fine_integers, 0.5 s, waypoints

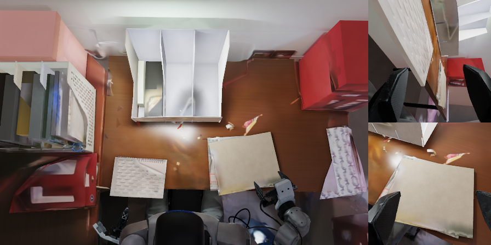R 161 -278 183, 74 33 -59, 38 -92 -4, 82. L 38 204 65, 93 -30 -21, 15 -23 96, 57. Camera 159 -3 1176, 19 0 -98, 1 -100 0
16104,-27825,18301,-25849,-4835,-12961,8220,3824,20354,6490,16354,9800,10046,5737

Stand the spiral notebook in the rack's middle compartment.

16101,-27826,18305,-25853,-4842,-12961,8220,5759,20054,1335,13746,10336,9626,5718
